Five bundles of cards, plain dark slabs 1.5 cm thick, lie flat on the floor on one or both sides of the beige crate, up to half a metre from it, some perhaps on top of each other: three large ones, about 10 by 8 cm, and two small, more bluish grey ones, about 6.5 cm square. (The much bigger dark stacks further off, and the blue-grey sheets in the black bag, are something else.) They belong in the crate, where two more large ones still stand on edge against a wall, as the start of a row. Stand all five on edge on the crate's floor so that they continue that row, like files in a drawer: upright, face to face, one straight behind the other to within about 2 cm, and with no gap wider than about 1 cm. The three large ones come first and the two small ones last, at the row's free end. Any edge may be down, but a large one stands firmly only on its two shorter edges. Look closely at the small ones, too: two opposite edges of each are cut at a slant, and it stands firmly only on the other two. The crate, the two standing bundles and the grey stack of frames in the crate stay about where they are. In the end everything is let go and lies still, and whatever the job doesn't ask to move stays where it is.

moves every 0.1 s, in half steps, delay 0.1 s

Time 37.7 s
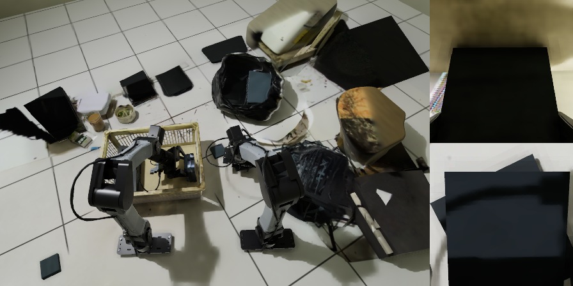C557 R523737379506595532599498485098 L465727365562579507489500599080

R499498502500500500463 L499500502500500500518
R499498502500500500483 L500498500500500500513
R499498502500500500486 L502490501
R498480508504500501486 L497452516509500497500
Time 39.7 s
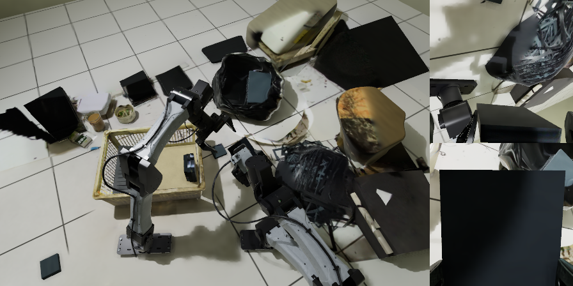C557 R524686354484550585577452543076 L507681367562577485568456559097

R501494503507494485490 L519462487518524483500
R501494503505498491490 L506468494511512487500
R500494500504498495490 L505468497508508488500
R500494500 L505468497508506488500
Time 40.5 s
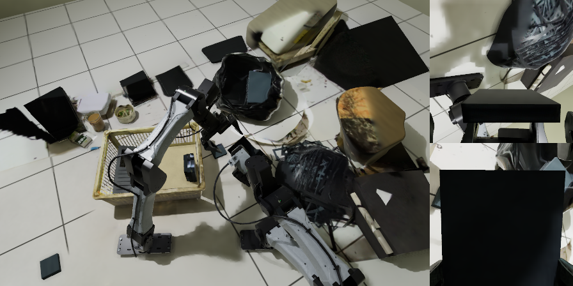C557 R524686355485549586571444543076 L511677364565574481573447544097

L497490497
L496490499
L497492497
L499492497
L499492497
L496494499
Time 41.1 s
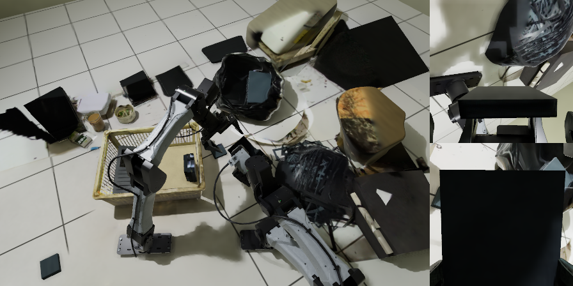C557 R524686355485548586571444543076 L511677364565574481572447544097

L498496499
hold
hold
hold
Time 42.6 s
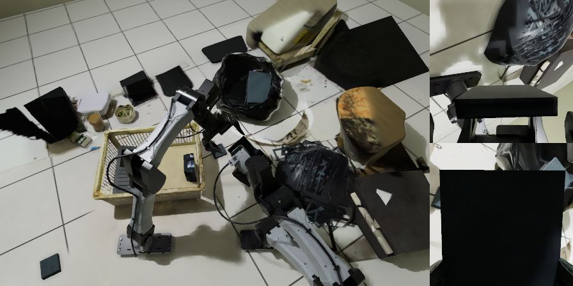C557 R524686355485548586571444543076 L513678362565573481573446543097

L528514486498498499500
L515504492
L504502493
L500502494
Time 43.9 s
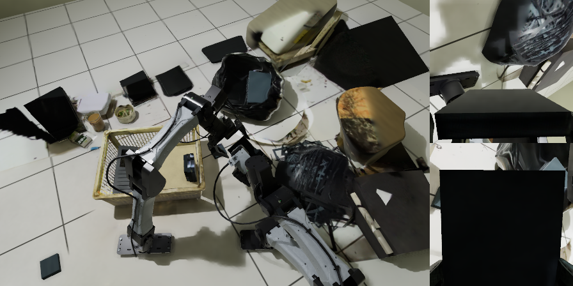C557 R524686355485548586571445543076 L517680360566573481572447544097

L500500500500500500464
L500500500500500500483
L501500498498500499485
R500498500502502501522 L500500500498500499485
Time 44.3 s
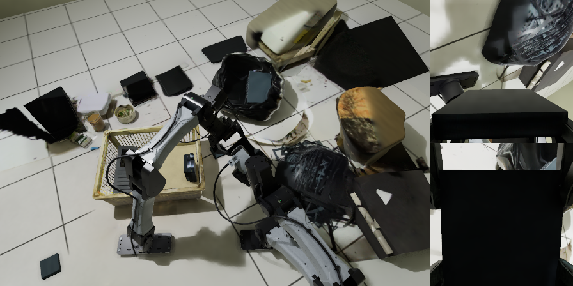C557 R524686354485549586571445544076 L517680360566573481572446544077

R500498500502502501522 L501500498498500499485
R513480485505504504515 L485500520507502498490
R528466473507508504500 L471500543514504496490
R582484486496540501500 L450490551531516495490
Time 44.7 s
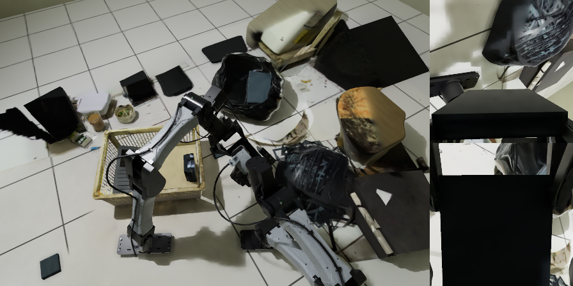C557 R526682352484546587573445542097 L516680361566573482572446542077

R631512510484570497500 L432482556546526494490
R631544544466578500500 L424474553563540495490
R601558564454566506500 L422468548573550494490
R526582584439536518500 L420458541581558497490
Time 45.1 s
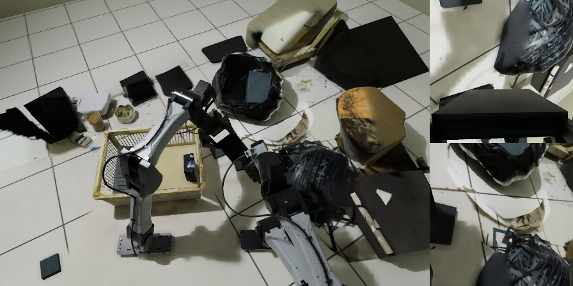C557 R546683357518556581584448517097 L504681369564576488577440521077

R464602591435514534500 L416452538587560498490
R418620587433502546500 L414452533585564502490
R400630575433500552500 L411458528584566506490
R405616547442502551500 L410470524580568511490
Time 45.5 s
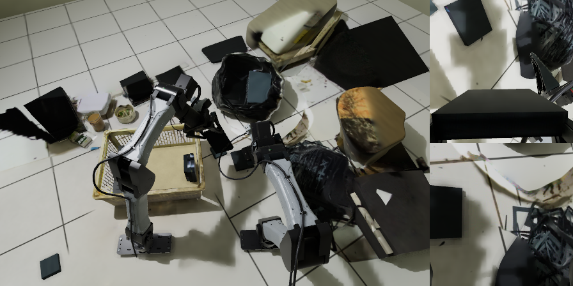C557 R538701374512584552592471527097 L491676373561579499577440477077

R411598528449506547500 L410478519577568514490
R436560505468506536500 L405492507572570519490
R454532494479506527500 L403506501566572523490
R471514486488502517500 L404532486557576527490
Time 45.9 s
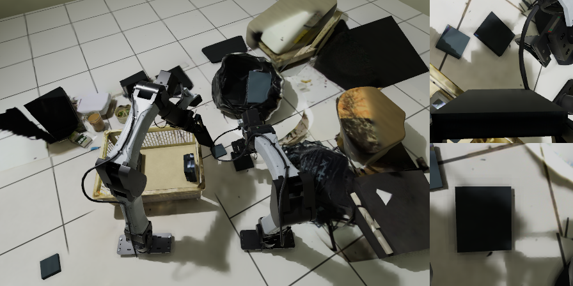C557 R529712378497594535596493527097 L477674375556582509567461437077

R482512490490500512500 L403550475550578529490
R489516488491498508500 L408582454538580527490
R491518489492498504500 L411604438532580525490
R495518490491498503500 L428600450533580521490
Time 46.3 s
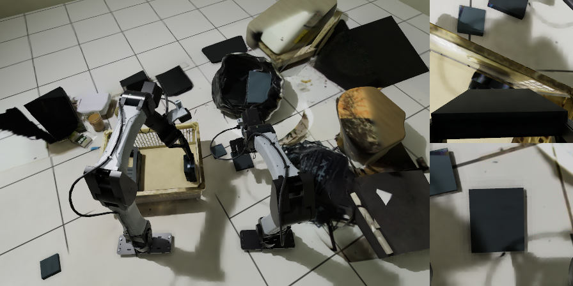C557 R527711378493593535597497526097 L462687367547588505543481412077

R495518488491498501500 L443582467539578517490
R497518491493498502500 L466544489533558508490
R498512493 L480518496520536504490
R500510494 L492500506512520502490
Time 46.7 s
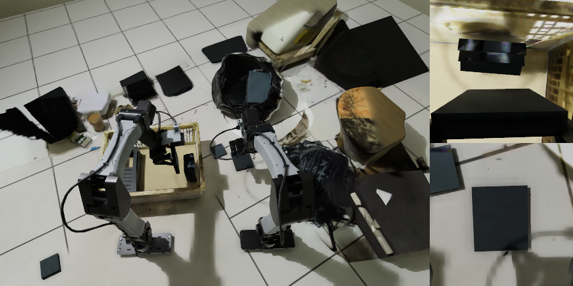C557 R526712378492594533596499526097 L455697361542591503516496401077

R502510494 L494498506506510500490
R502510494 L496498507504506499490
R502508494 L496498507
R502508494 L496498507
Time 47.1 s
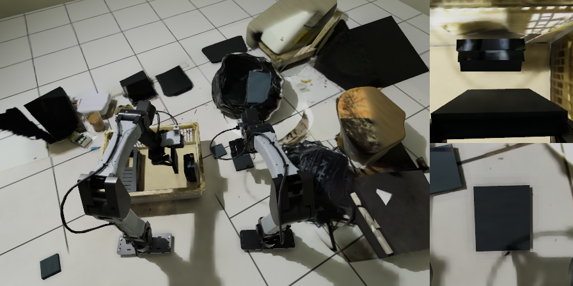C557 R526712378492594533596499527097 L455697362542591503511498401077

R501506496 L498498506
R501504498 L501498504
L503498505
L503498505
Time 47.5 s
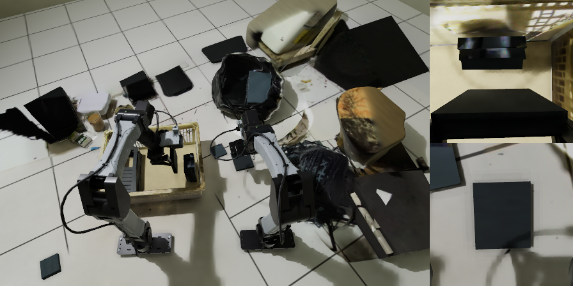C557 R526713377492595532596500527097 L454697362542591504511499401077

L503498505
L503498505
L503498505
hold
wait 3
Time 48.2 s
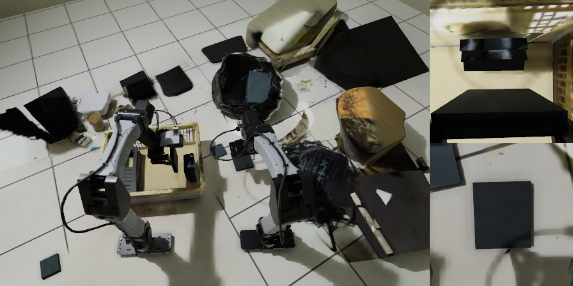C557 R526713377492594532596500527097 L455697362542591504510499401077

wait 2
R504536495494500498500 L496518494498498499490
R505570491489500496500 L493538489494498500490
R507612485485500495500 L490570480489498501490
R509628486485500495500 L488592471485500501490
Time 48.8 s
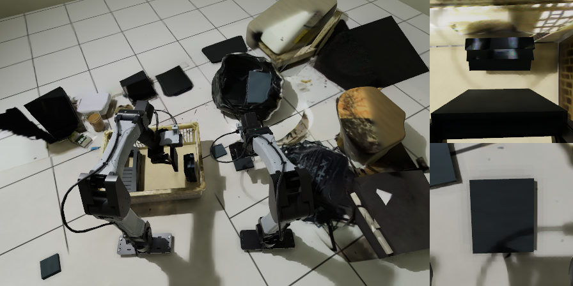C557 R526721377492595530596500527097 L454699364543590505512500401077

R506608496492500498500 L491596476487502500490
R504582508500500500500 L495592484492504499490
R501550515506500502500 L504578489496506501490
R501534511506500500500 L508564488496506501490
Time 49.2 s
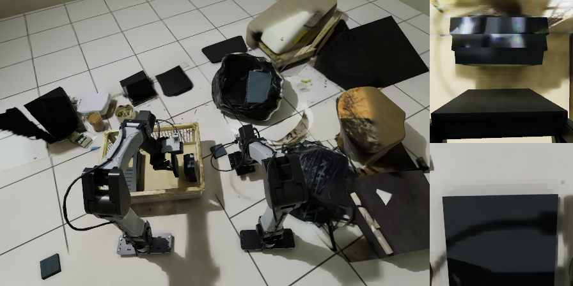C557 R526739378493596528596500527097 L453712364543590504512499401077

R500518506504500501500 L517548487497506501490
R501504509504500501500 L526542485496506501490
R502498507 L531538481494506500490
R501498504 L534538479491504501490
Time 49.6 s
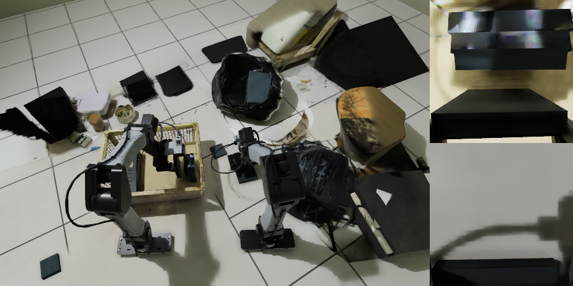C557 R526742379492595531596499528097 L455718366543590507510502401077

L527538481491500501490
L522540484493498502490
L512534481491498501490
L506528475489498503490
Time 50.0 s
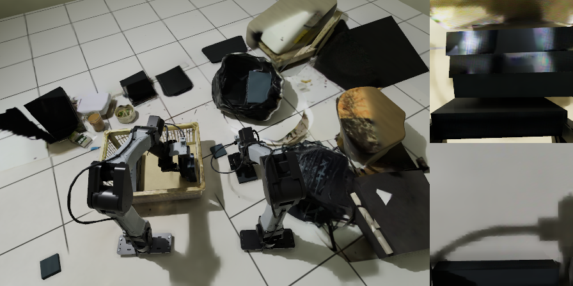C557 R526742379492595531596499528097 L458721367544590508511503401077

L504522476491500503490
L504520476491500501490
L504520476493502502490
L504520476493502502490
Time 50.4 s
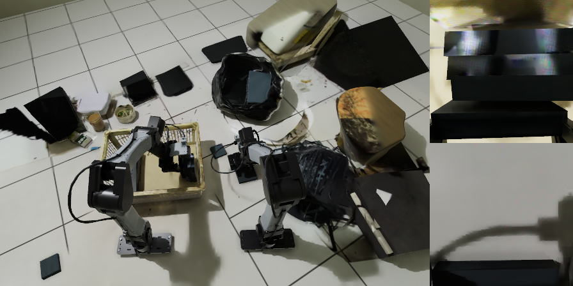C557 R526742379492595531596499528097 L458722367544590507512502401077

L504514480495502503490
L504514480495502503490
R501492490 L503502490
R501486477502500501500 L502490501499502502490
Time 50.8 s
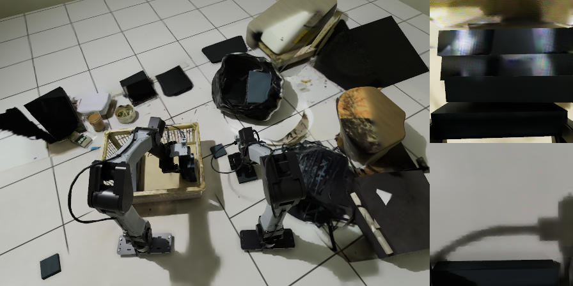C557 R526742379492595531596499528097 L459722367544590507512502401077

R508486454 L502488488497502503490
R514482437 L504488476
R514484435 L505488483
R515492440502500501500 L502488488501500503490
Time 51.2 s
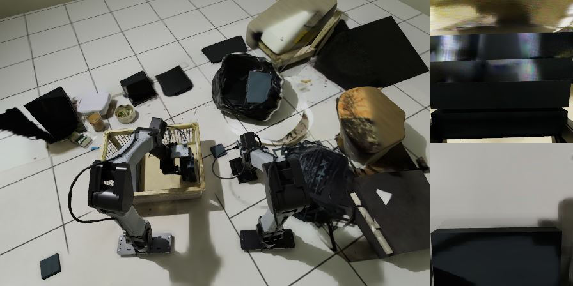C557 R528741371492595531596499528097 L460722364544590503510499401077

R512500456 L498492493
R508502469 L497496495
R503498484 L497500495
R501492496 L497506495
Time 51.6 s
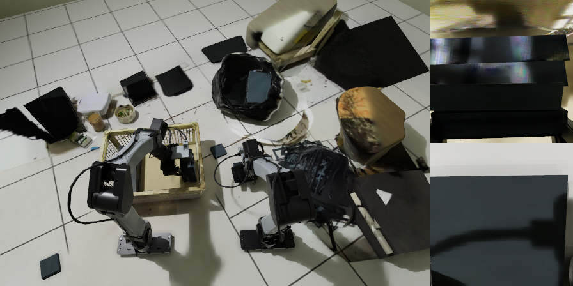C557 R529743364492595529596499528097 L460722364544590504510499401077

R499488502 L497504497
R499488502 L497504497
R499488502 L497504495
R499488502 L497504497
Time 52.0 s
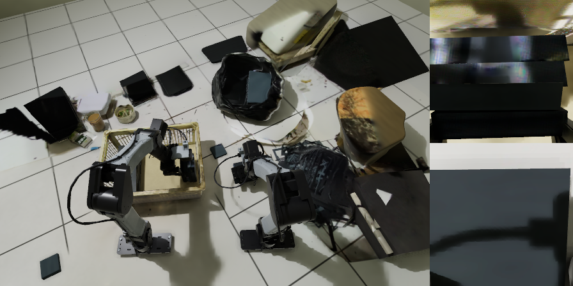C557 R529742364492595530596499528097 L460722363544590504511499401077

R500490500 L497504497
R501496498 L497504497
L497504497
L497504497
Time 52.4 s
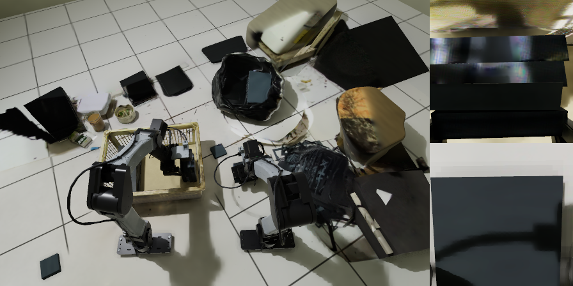C557 R529741365492594532596499528097 L460722363544590504511499401077

L497504497
L497504497
L497504497
R501500498500500500470 L498502499499500502521
R500500500500500500470 L498500499500500500521
R500500500500500500486 L499498502500500500515
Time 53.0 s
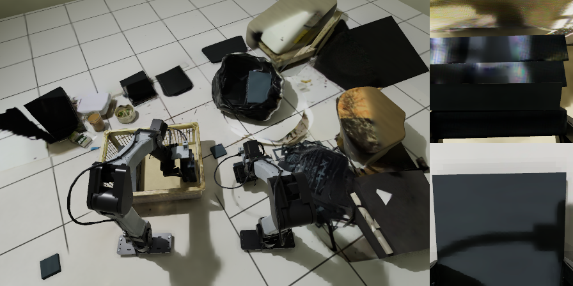C557 R529741365491595532596500528082 L460723363544590504511499401096

R500500500501500498486 L499496502
R498482508504500499486 L495460517508500501500
R498466514506500500490 L490424530513498500500
R489404528521496500490 L484374543517494499500
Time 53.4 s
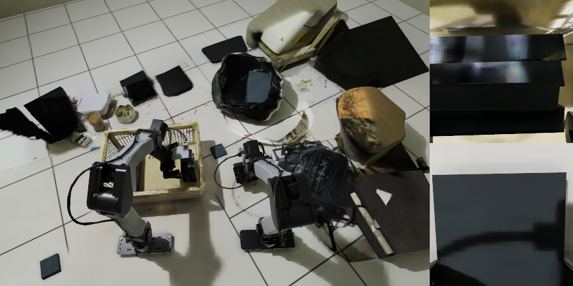C557 R529741364492595530596500528082 L460722363544590503511498401097

R478344550535492501490 L480338550520492498500
R467322538550478495490 L499354537504480495500
R462336507552466487490 L524384524490470491500
R469364478555460478490 L549420518473454487500
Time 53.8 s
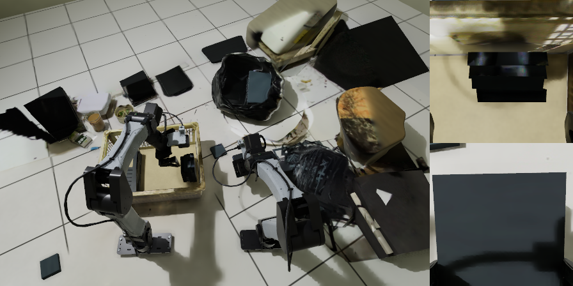C557 R527722364489590542594496533082 L459702367544590506515499401097

R476368484565458473490 L567442519461440483500
R485366481574462473490 L575452522454432481500
R495372471574466471490 L577450523451426482500
R507394471566476471490 L580448519449424482500
